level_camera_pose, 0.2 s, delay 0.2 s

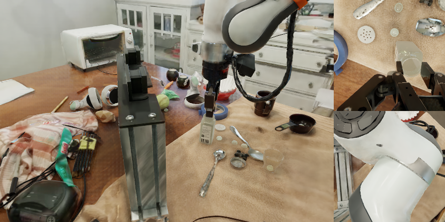R 136 354 592, 1 100 0, -33 0 -94, 34. Camera 474, 0 51 86, 100 0 0
R534588398501600500467500406034

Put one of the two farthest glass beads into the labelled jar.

R546587399495600501483500401033
